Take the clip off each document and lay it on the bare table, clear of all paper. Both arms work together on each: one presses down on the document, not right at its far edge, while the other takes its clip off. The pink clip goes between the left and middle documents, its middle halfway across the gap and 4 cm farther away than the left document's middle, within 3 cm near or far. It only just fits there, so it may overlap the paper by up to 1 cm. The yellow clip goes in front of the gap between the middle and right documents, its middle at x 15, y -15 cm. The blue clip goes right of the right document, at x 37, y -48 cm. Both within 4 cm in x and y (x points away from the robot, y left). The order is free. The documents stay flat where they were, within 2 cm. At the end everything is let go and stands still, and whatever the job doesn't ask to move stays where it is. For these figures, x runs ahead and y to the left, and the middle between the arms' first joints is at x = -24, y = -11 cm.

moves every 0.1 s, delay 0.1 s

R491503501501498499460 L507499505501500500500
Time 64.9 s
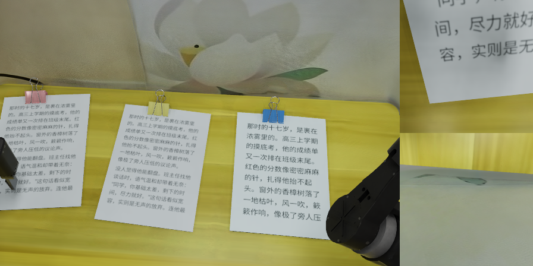C558 R603674339501600494501506600080e558668315 L392725361501600500600499496080e387706295

R484507503502497498460 L518499509503501499500
R467513505504492498460 L532498517506501499500
R455518506506487497460e477525468 L542497523508502499500
R445522507508482495466e478533459 L552495528511503498500
R444525507510480493485 L556494531513503498500
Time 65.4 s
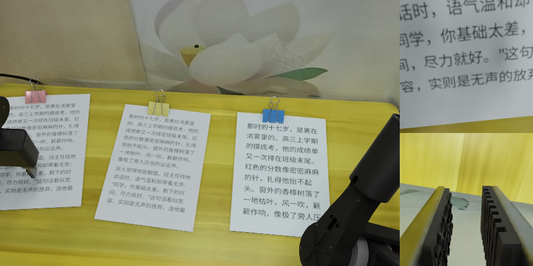C558 R587679342505600502486499599007e548674306 L404724369501600509600499495080e393705296

R439525506511477494500 L558494531515503499500
R439525506511475493500e504540457 L558495531516503499500
R440526506512473492500e509538458 L559495529516503498500
R441526506513472492500 L558495529516503498500e507501499
R442525506513472492500 L558495529516503499500e502499503
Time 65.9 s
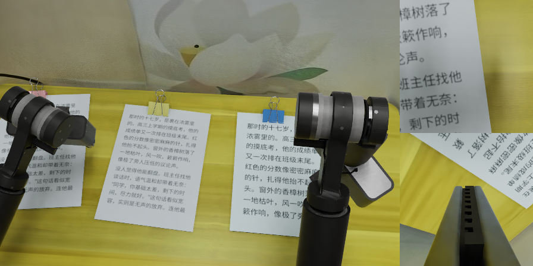C558 R555690348511595528443483581000e545692284 L433720386504593537600499492080e403705296

R441525505513472492500e526529472 L554495530516503500500
R442526505513471492500e533527480 L556494529515503499500
R445525507513471491500 L558494529514503499500e510492511
R443526505513472491500 L553494526511503499500e505487518
R442526505513472492500 L544494524509503500500
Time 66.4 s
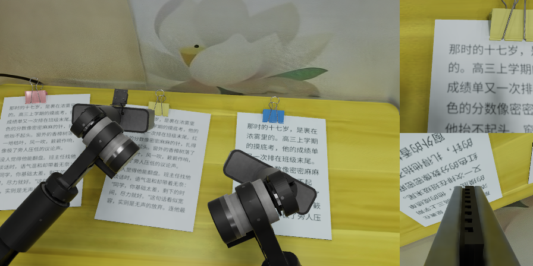C558 R524700355502583555409478535000e554704271 L462719401507580560599499489080e407703299

R442527505512473492500 L533494517506502500500
R442526506512475492500 L525495510503502499500e502488515
R442526506512476493500 L515496505e492489515
R442527507511477493500e503501499 L504497502
R444530506509480494500e495499497 L503498500
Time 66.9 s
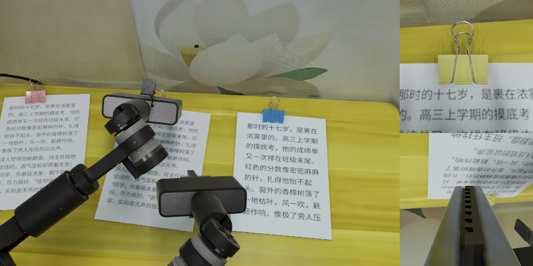C558 R491712360482569570402490484000e563708270 L473717408508575566599500487080e408697307

R444531503507483496500 L504498499
R461534501505489497500 L505498499e491494508
R477535501503494498500 L505498499e490493510
R490529499501497498500 L500498501
R498520499e499504490
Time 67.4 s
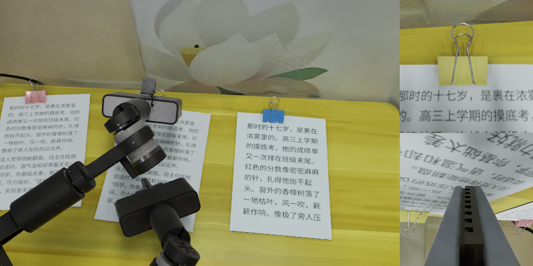C558 R470728362471564571408500462000e561707270 L473717408509574566599500487080e405696309

R501514500e499504489 L502500499
R501514498
R502510499 Le494495506
R502505499 Le495496505
R502503500
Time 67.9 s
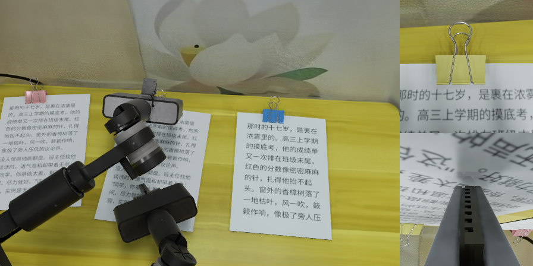C558 R469732362470564571408500461000e561708267 L473717408509575566599500487080e405695310

R501503500
R501503500
R501502500
hold
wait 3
R500502499 L500509505500499500490
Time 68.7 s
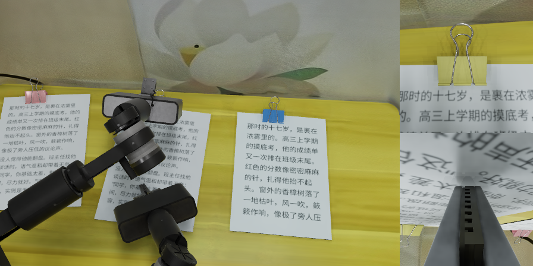C558 R469732362470564571408500461000e561708267 L473717408509574566599500487080e404695310

R500503500 L501519511500499500490
R501504500 L502530517
R501504500 L502537520
R500502500 L500531515
L500521510
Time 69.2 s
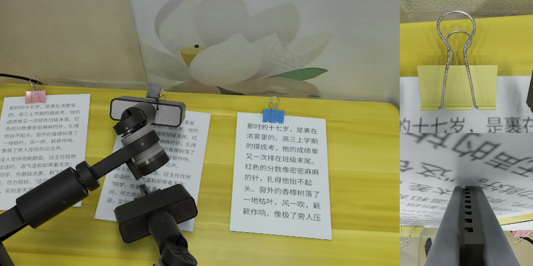C558 R469733362470563571408500461000e561708267 L474730415509574566599500487071e405694310

L500510505500500501460
L500503501500500501460e498497504
L500500500500500500460e497497503
L500500501500500500460
L500500500500500500460
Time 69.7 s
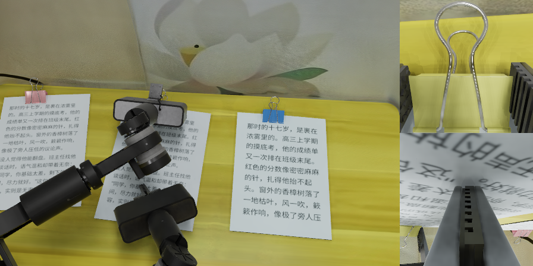C558 R469733362470563572408500461000e561708267 L475733417509574567599500487049e406693311

L500500500500500500460
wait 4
R500501500
R500503500
hold
hold
hold
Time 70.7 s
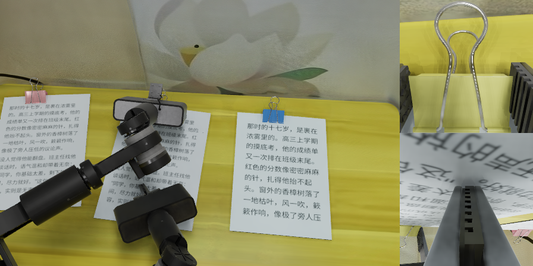C558 R468733363470563572408500461000e561708267 L475733417508574567599500487049e406693312

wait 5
L500499507
L500499513
R500502500 L500498517
L501497518
L501490513
L501482508
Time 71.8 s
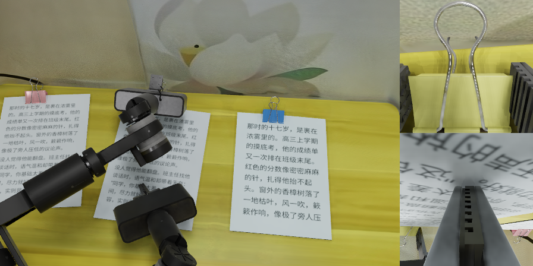C558 R468733363470563572408500461000e561708267 L475732424508574567599501487049e408689315

L501487504e496491509
L501495502e496494506
hold
hold
hold
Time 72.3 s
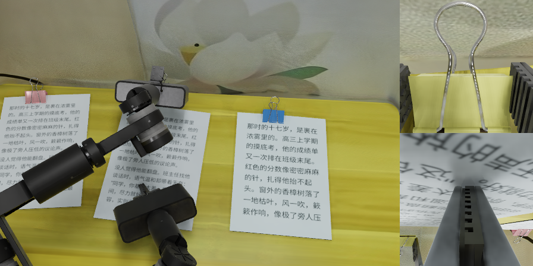C558 R468733363470563572408500461000e561708267 L476728425509574567599500487049e408686318

hold
hold
hold
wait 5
R502491499 L499494493
R502482499 L498488487500501500490
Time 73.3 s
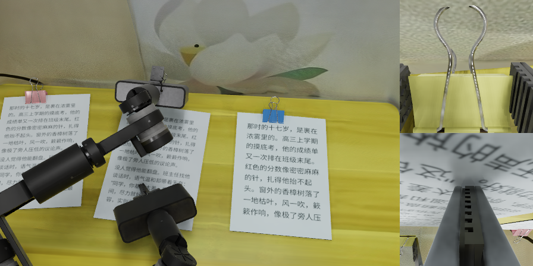C558 R469733362470563572408500461000e561708267 L476727425508574567599500487049e407687317

R519474501499502500500 L496484472500503500490
R536468502497504500500 L492484458500503500490
R553474504496506500540 L489490447500504499490
R562482504495508500540e513509489 L487495440500505499490
R567489504493510499540e508508485 L487500437499506500490e483536458
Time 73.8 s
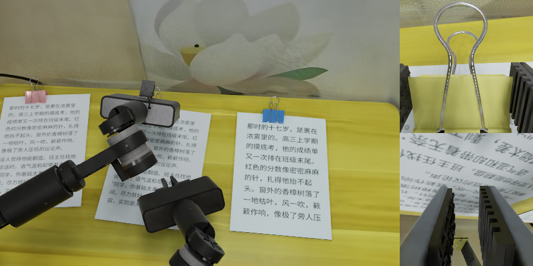C558 R486722362476568569405499467022e566709268 L472719406512574566598499482049e398695310

R566493502491512499540 L490502437499507500490e490536454
R564493510491512499531 L500505435499506499490
R563493517492512499513 L507504436499506500490
R559492530492512498500e486493511 L518504439499507500490e514525456
R554492539492511498500e475487518 L526503442500507499490e526525451
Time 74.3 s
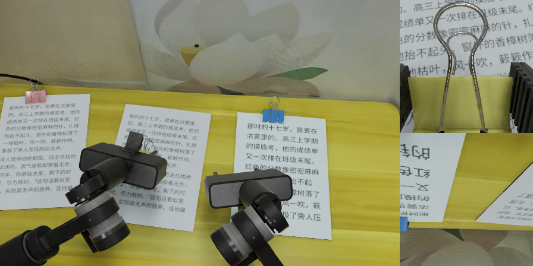C558 R520719366491579560401498488079e569710268 L469719374519574564596501471049e392709291

R541493548492511500500 L538504443499507498490
R533493556492511499500 L543504447499507499490
R523492558494509499500e474467543 L545504452499506499490e539511460
R515492556496507499500e471465537 L547505454499506499490e548511448
R506495539497505501500 L547511454498504499490
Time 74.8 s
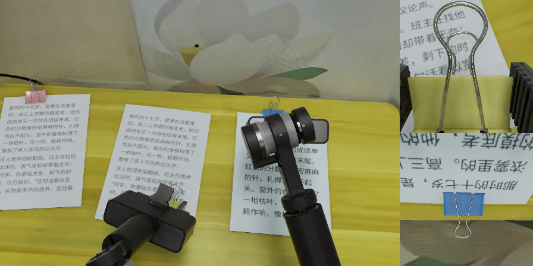C558 R540717390503587549400500506079e560699285 L487721347526574562592502460049e405718270

R504494527 L543516457499504499490
R502497513 L531522468498503499490
R501498504e485493499 L518526479
Re483495495 L507520491
R497501498 L501516497
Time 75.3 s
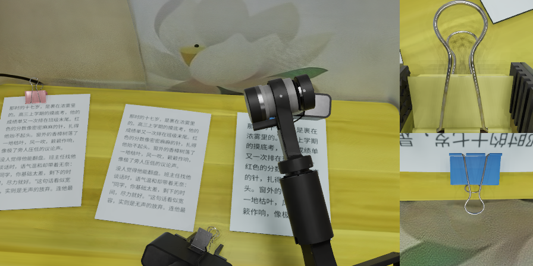C558 R543715400504588548400500509079e555692292 L503730331530575559589500454049e419720247

L500507500e502500489
L499503500e504499490
hold
hold
hold
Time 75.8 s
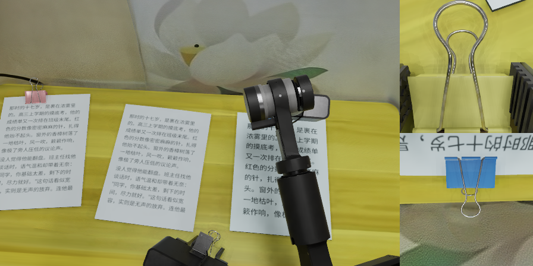C558 R542716400504588548400499509079e553692291 L503733331530574560589500454049e419720244

hold
L500500500500500500520
L500500500500500500520
L500500500500500500514
hold
hold
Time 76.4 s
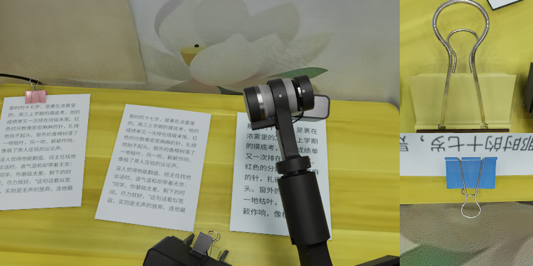C558 R542716400504588548400499509079e553692291 L503733331530574560589500454068e419720243

hold
L498491495
L496483491
L505471495501503499460
L513461499501505498460
L531474519502511496460
L546491537502518496466
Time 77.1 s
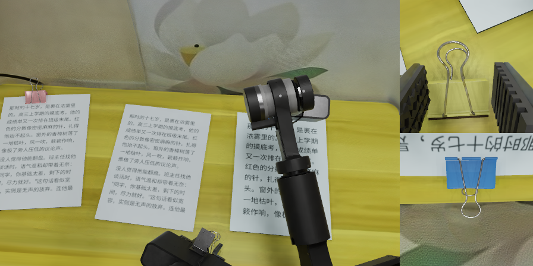C558 R542716400504588548400499509079e553692291 L506722329535574558585500448027e426717243

L546497548504521497478e491495571
L546496550505523496500e483491579
L542501550506522498500
L541504550506520497500
L528519535504515498500e484484551
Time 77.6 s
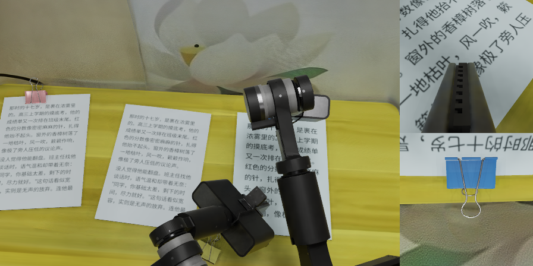C558 R542716400504588548400499509079e553692291 L533722349562567541557498418000e426712271

L514531523503509499500e481491534
L503531510501504501500
L499521503
L499514500
L499512500
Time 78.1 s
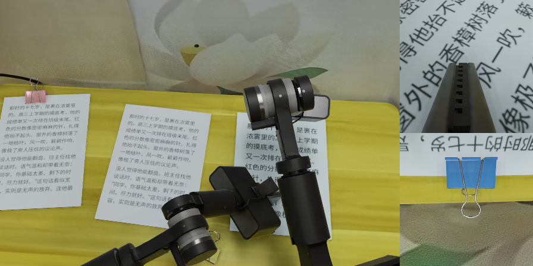C558 R542716400504588548400499509079e553692291 L540733357568564536547499412000e422709284

L500507500e495500503
L500503500e496499504
L498502500
L499502500
L499503500
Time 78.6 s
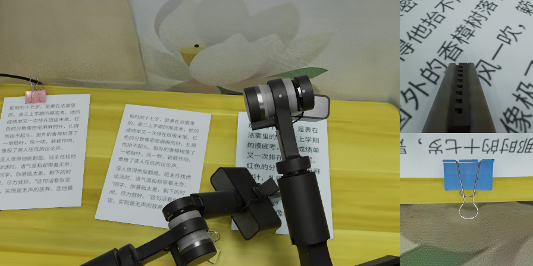C558 R542716400504588548400499509079e553691292 L540733358568563536547500412000e421709285

L499503499
L499502499
L499502499
R500505506499500500491 L499503500
R500511511499500500491 L499503500
R500520518 L499502499
R500528523 L499503499
R501528521e496492507 L499503500
R502527518e493492505 L499502500
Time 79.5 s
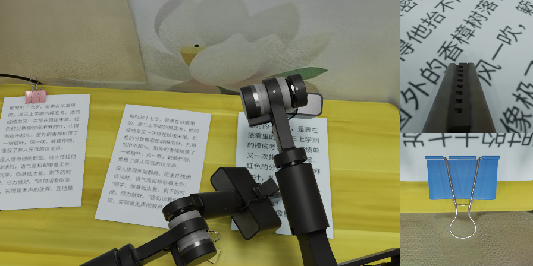C558 R542726408504588547400500509071e554690295 L540733358568563536547500412000e421709285

R499521511 L499502499
R500514507 L499503499
R500506503500499499460 L499503500
R499501500500499500460e496499499 L499503500
R500500500500500500460e495499498 L499502499
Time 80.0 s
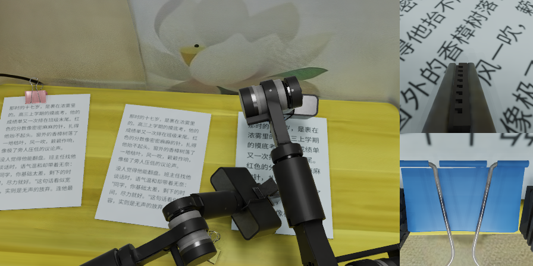C558 R542733413504588547400500508052e553687297 L540733358568563536547500412000e421709285

R499500500500500500460 L499502499
R499500500500500500460 L499503500
R500500500500500500460 L499503500
R500499507 L499502499
R501499513 L499502499
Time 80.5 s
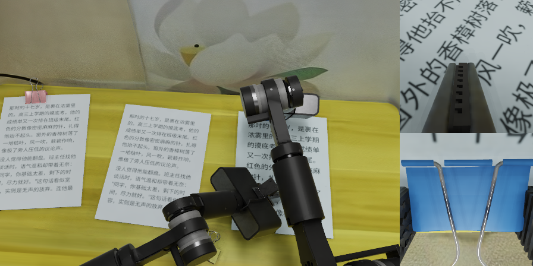C558 R543733413504588547400500508049e552686297 L540733358568563536547500412000e421709285

R501498517 L499503499
R501496518 L499503499
R502489513e491484509 L499502500
R501482507e487486505 L499502500
R497488502 L499503499
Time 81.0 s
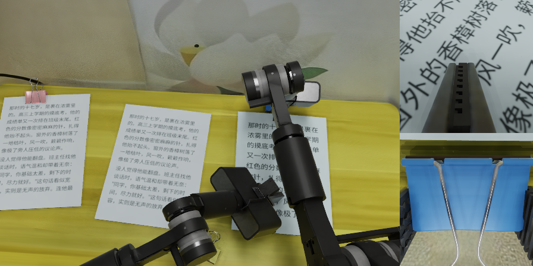C558 R544731420504588547400501508049e552681303 L540733358568563536547500412000e421709285

R498495501 L499503499
R500500500 L499502499
L499502499
L499503499
L499503500
L499502500
L499503499
R500494494 L499503499
R500487488 L499502499
R509483478500502501490 L499502500
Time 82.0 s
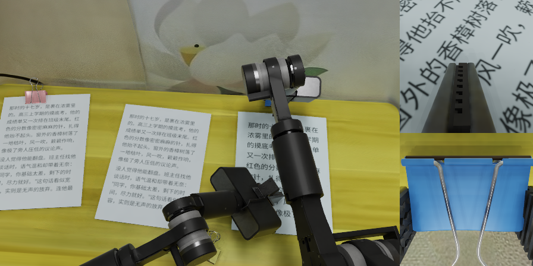C558 R544727419504588547400500508049e550680302 L540733358568563536547500412000e421709285

R519482469 L499503499
R534491466500503500490 L499502499
R546498466500504500490 L499502500
R551502467500504500490 L499503500
R553503469500505500490e521527481 L499503499
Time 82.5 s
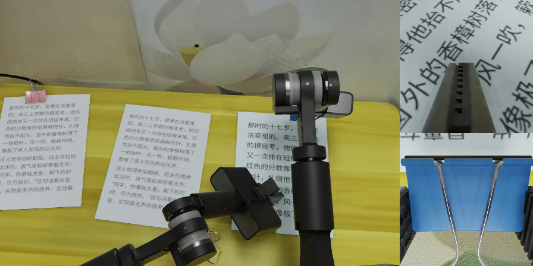C558 R558720403506588547401500512049e550690292 L540733358568563536547500412000e421709285

R553503469500505500490e522525483 L499502499
R556502469500504499490 L499502499
R551510471500504500490 L499503499
R548517473500504500490 L499503500
R531526482 L499502500
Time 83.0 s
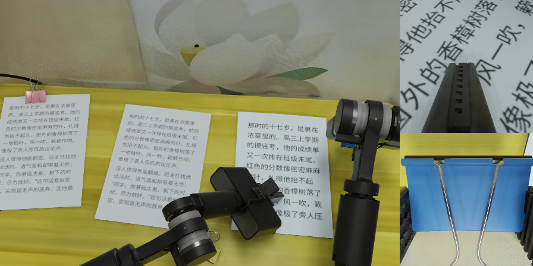C558 R584722387509588547402500519049e559701283 L540733358568563536547500412000e421709285

R515530491e495508483 L499502499
R505524495e489502488 L499503499
R499517497 L499503499
R499508499 L499503499
R500503499 L499502499
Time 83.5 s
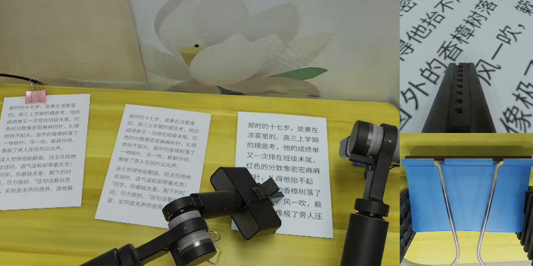C558 R591732383510588546402500521049e559705277 L540733358568563536547500412000e421709285

L499502500
L499503500
L499503499
L499502499
L499502499
L499503499
R500500500500501500520 L499493500
R500500500500501500520 L499483500
R499491497500500500514 L485471506500498500500
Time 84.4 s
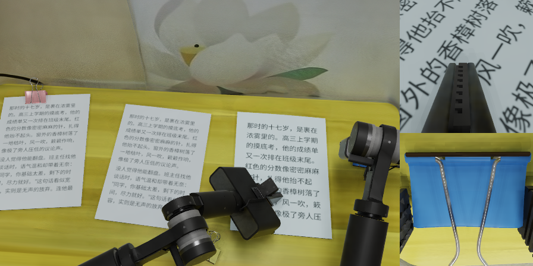C558 R591733383510588546402500521061e559705277 L539733358567565536547500412000e420709285

R498482494 L472462511500495500500
R485471492501498499500 L455472518500492500500
R472464490502497498500 L444483523500490500500
R453471494504489493460 L437493525499487501500
R439482498506481489460 L436497525498486501500e468505501
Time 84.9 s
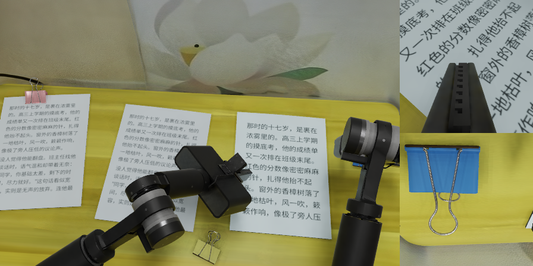C558 R583722379511587548401503517060e555704276 L520720366562565543558499419000e413710287

R434493500507476485460 L436499524498485501500e468504501
R434498501507474482466e522516482 L435499525499485502500
R435501500508472480478e533516490 L437499524499484501500
R441500502509470477500 L437499524498483501500
R444500502509471476500 L437500524498483501540e479500501
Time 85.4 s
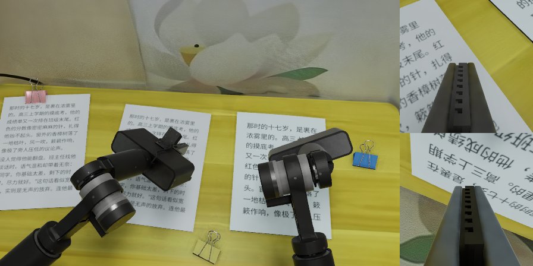C558 R549717381511576564410535474000e560708268 L487719380546568557579498439000e400712287

R446500502509472476500 L437499524498483501540e479498503
R449500502509472476500e527501515 L436499524498483502540
R450499502510472475500e526499520 L437497525499483502540
R454497504511473474500 L437497525499483501531
R454498503510473475500 L437498524498484501513
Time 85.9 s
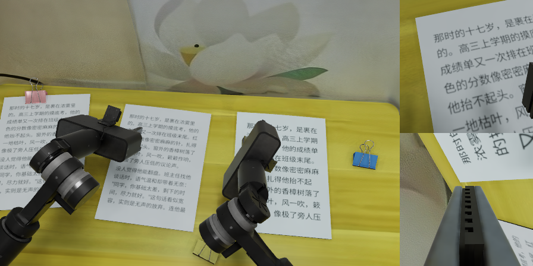C558 R522717383505561579458573446000e571710271 L455718394525571566594498466072e392711288

R454498503511473475500 L436498524498485501500
R455498502512473475500 L436497525499485501500
R456498501512474475500 L436497525499486501500
R456498499512474476500 L437497524499487501500
R456499497513473476500 L441497522499489501500
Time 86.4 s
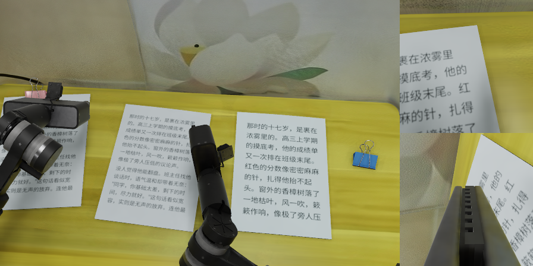C558 R497716385488546588524587457000e578705282 L422717407505573568600499493079e385708292

R457500495513473476500 L446497521499491501500
R457501492514474477500 L460497515499494501500
R456501491514474478500 L473498510500496500500
R456503488514473478500 L487499505
R456501486515472479500 L496500502
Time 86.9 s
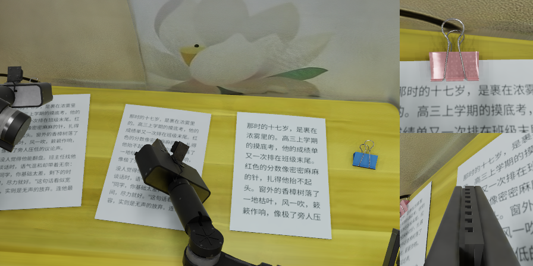C558 R473718381462537585572570501000e582698294 L402717416496575567600500505079e378704296

R456502482516472480500e497482520
R456503481517472480500e493480519
R454506478516472482500
R453505477517472483500 Le505501499
R450509476517472484500 Le506501499
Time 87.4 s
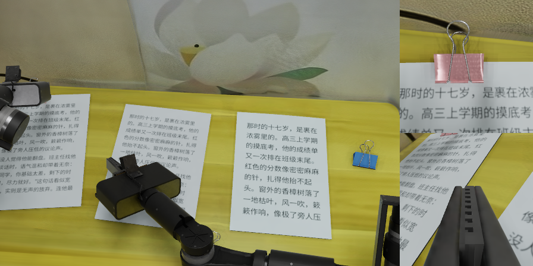C558 R449722371435536567576531558000e579687305 L401717416496574567600500506079e378704296

R448512475517472485500
R458515480513479489500
R470516487509486493500
R483514492504493497500
R494512497
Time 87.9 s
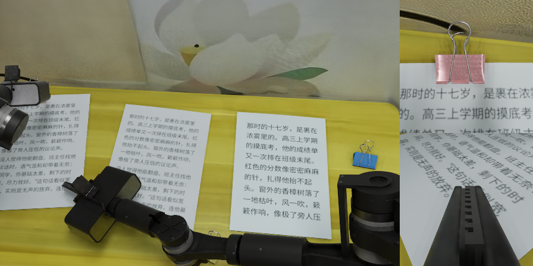C558 R428730362421539547551500586000e566677310 L401717416496574567600499506079e379704296

R498511498e495504495
R500511499e496503496
R499506499
R500502500
hold
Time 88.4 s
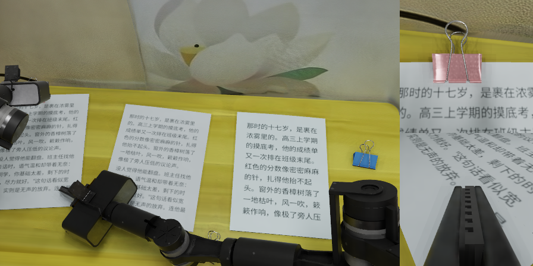C558 R426733361420538547550499586000e564679307 L401717416496574567600499506079e379704296

hold
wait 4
L499505503500500500491
L497510507500500501491
L496520513
L495527517
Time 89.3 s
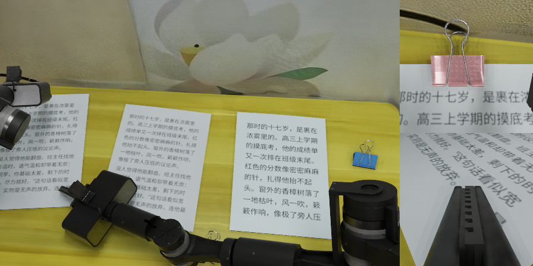C558 R426733361420538547550499586000e564679307 L400720418496574567600500506072e379704296

L495528515
L497527514
L498520510
L499513506
L499506503500500499460
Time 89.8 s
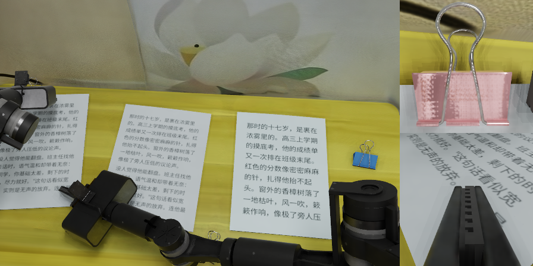C558 R426733361420538547550499586000e564679307 L399732425496575567600501506071e379704297

L500502501500500499460
L499500500500500500460
L500500500500500500460
L500500500500500500460
L500500500500500500460
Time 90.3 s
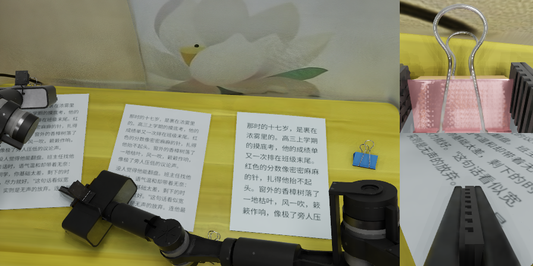C558 R426733361420538547550499586000e564679307 L399733426496574567600500506049e379703298

L496500506
L493499512
L490498515
L489498516
L491490512
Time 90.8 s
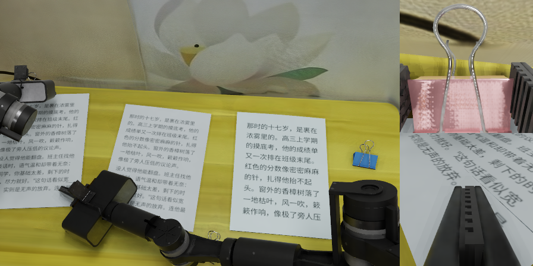C558 R426733361420538547550499586000e564679307 L397733431497574567600499506049e379701301

L494481508
L498486505
L499495503
L500499500
hold
